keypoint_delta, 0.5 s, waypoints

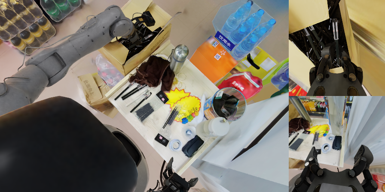R 164 951 -115, 60 26 76, 78 2 -62, 121. L -33 996 475, 34 94 11, 47 -7 -88, 8. Camera 1083, -1 98 19, 100 1 0

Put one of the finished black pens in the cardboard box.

L503511499496500506503499493
